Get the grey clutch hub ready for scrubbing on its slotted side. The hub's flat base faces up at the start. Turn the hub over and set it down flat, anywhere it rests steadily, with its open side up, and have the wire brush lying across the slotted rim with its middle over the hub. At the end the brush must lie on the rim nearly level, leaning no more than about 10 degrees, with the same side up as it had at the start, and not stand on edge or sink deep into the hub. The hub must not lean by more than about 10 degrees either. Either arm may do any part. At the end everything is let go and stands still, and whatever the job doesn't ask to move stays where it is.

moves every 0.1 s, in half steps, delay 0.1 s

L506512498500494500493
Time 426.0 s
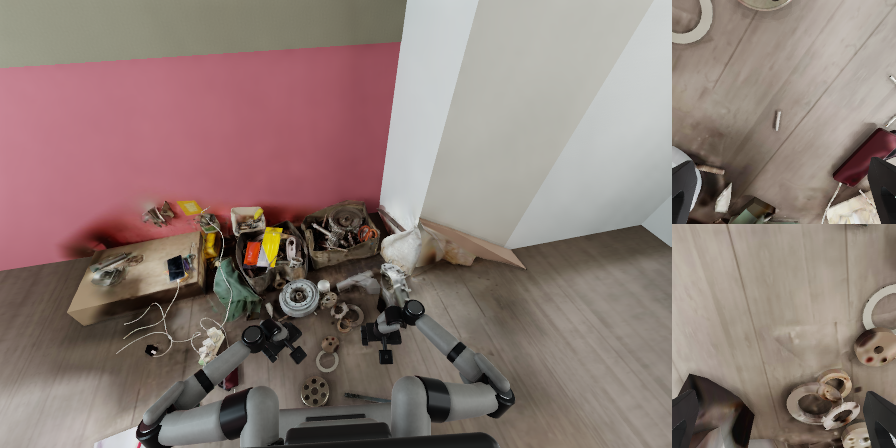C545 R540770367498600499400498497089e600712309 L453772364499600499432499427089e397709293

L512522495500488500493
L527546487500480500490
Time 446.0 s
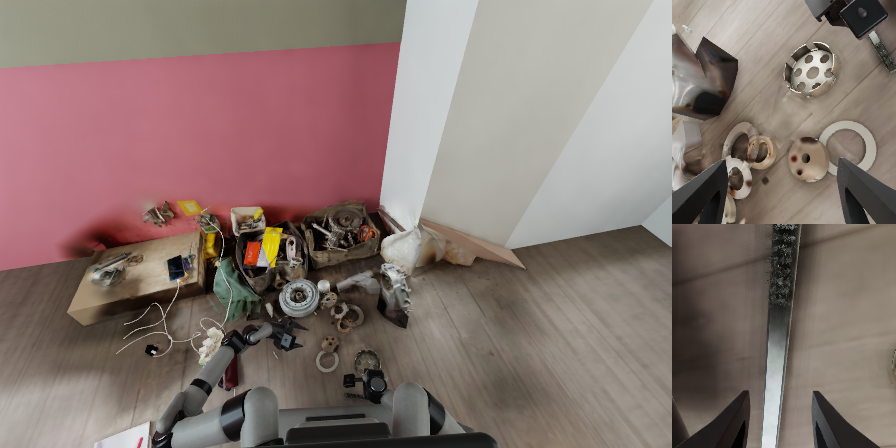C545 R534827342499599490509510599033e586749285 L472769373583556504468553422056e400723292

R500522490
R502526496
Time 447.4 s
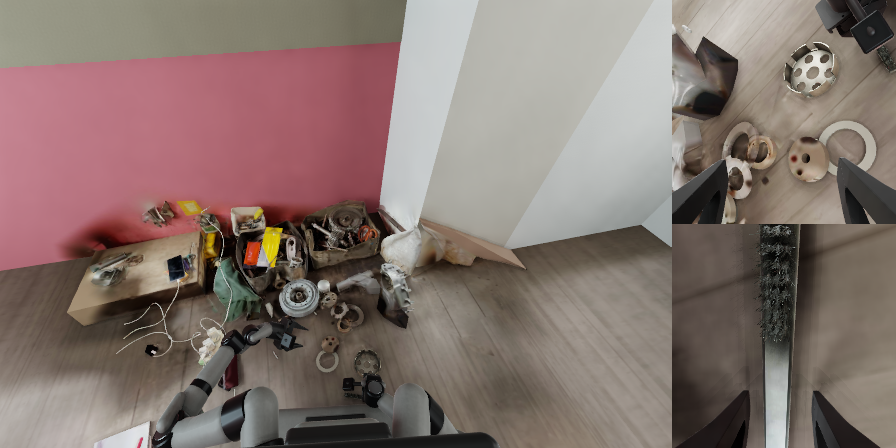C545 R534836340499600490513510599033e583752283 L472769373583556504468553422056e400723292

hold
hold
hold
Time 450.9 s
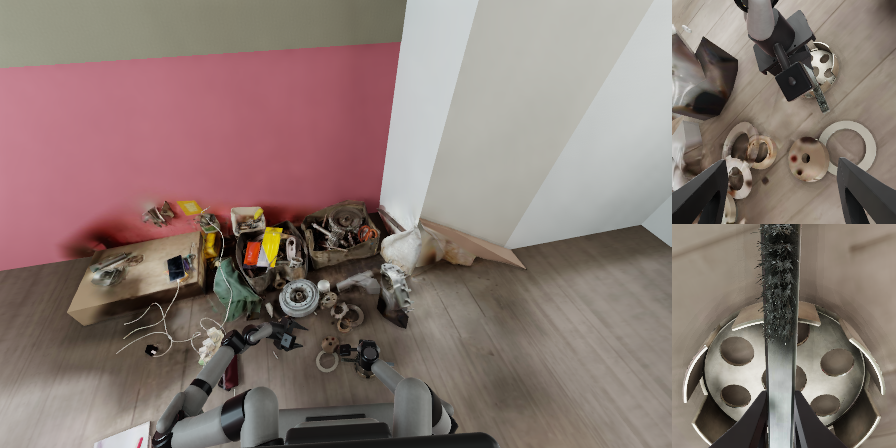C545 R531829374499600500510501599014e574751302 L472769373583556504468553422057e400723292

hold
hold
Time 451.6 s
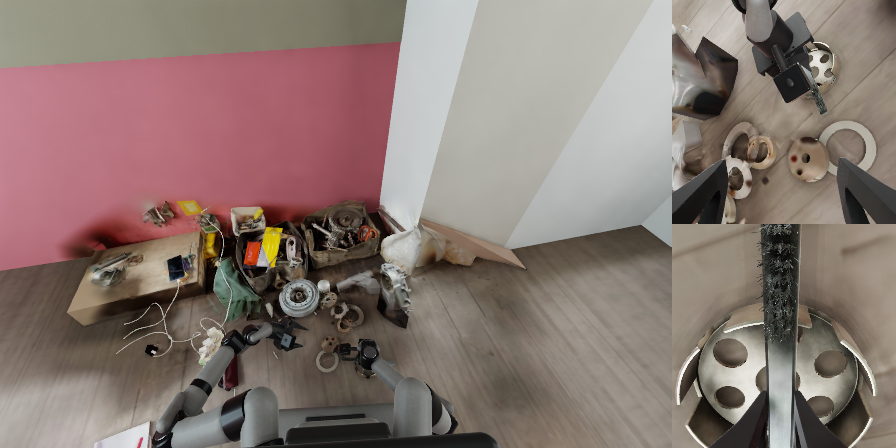C545 R531829374499600500510500600014e574751303 L472769373583556504468553422057e400723292

hold
hold
R500500500500500500527
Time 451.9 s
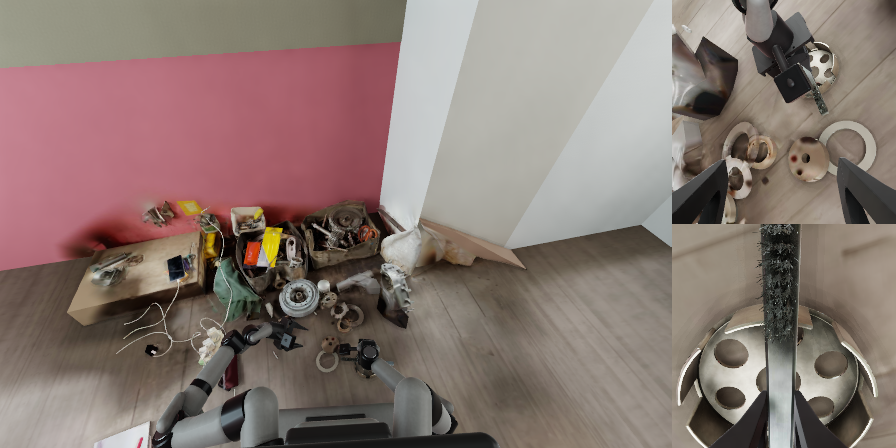C545 R531829374499600500510500600014e574751303 L472769373583556504468553422057e400723292

R500500500500500500527
R502500500500500500522
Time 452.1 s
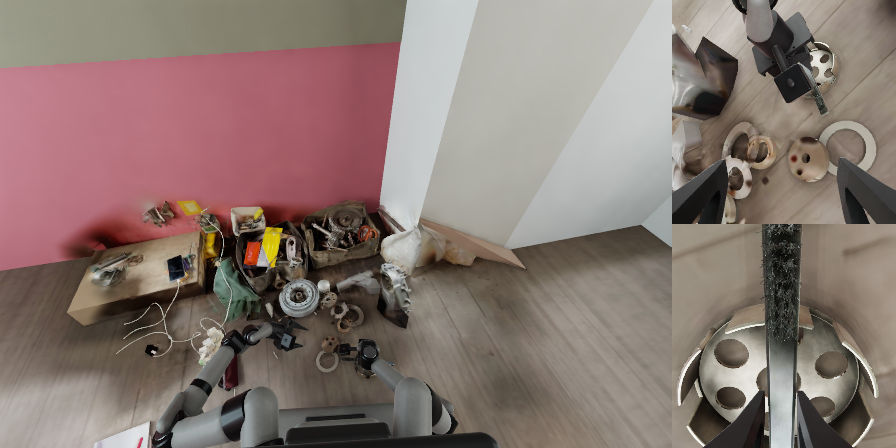C545 R531829374499600500510500600026e574751303 L472769373583556504468553422057e400723292

hold
hold
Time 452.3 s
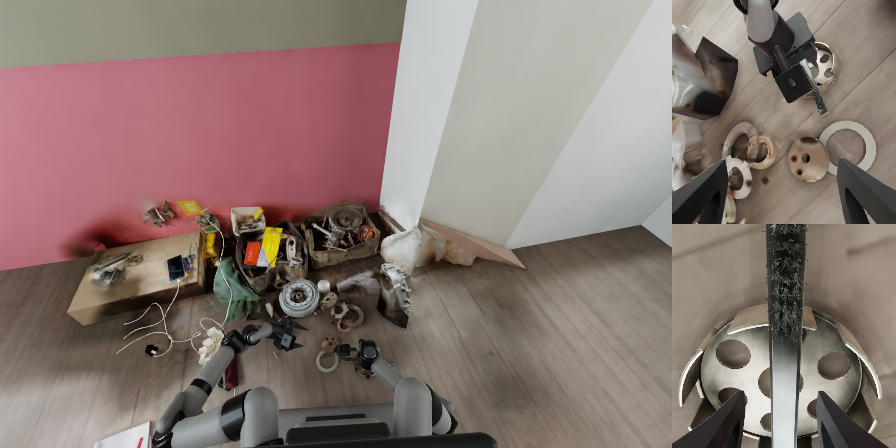C545 R531830374499600499510501600038e574751303 L472769373583556504468553422057e400723292

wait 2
R500482502
R500464500
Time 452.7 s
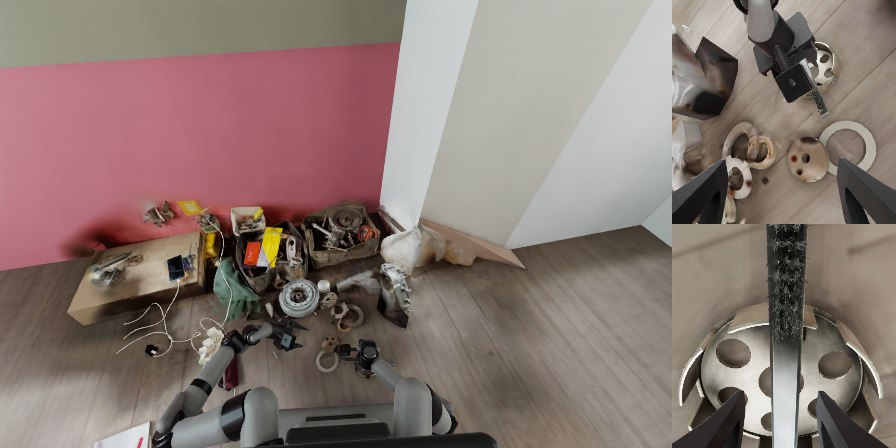C545 R531829374499600499510501600038e575751303 L472769373583556504468553422057e400723292

R500432502
R500408504
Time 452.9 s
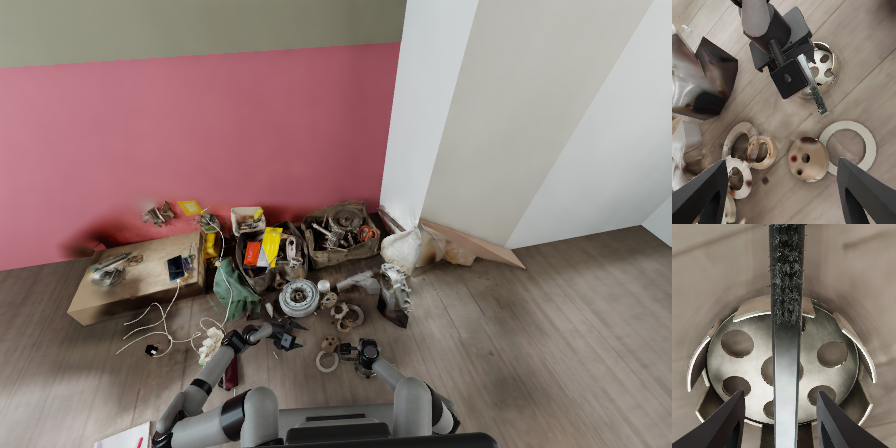C545 R531825373499600499510501599038e577749303 L472769373583556504468553422057e400723292

R502420506
R504442506
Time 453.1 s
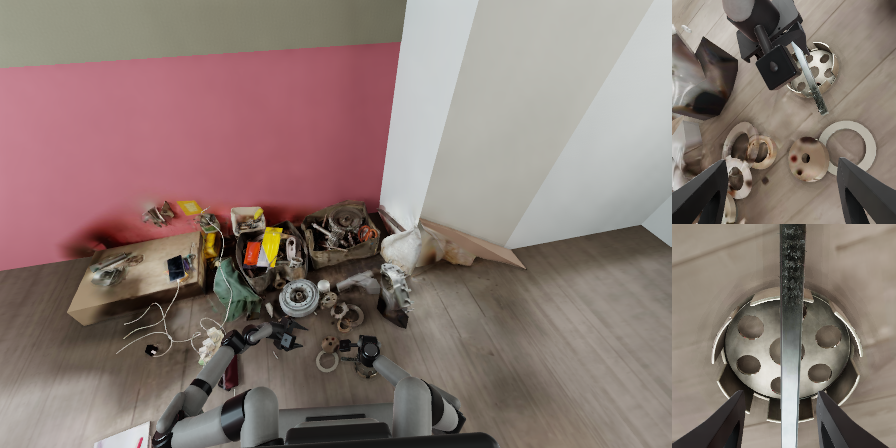C545 R531816373498600499510501599038e580746305 L472769373583556504468553422057e400723292

R504476500e515472517
R504492498e509480514
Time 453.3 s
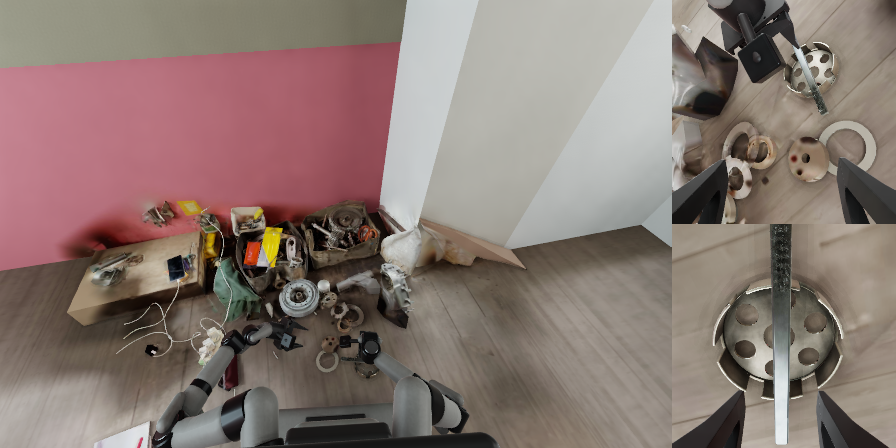C545 R531811374499600499510501600038e581743306 L472769373583556504468553422057e400723292

R502496504
R504498506
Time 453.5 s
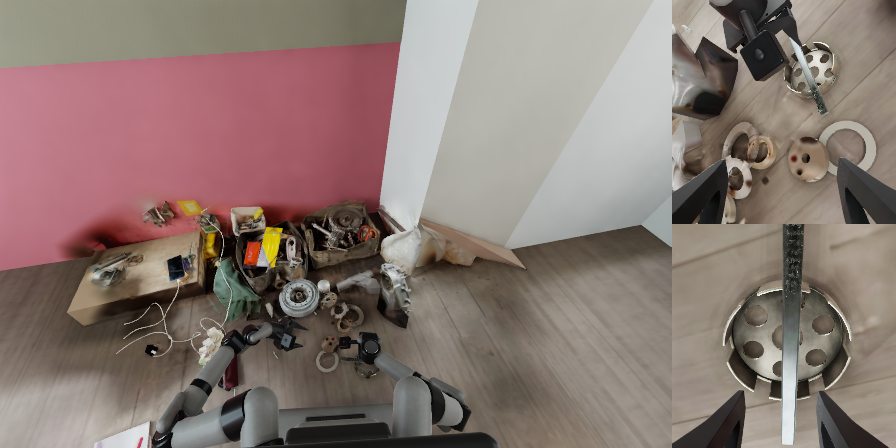C545 R531811373498600499509501600038e582742307 L472769373583556504468553422057e400723292

hold
R500498504
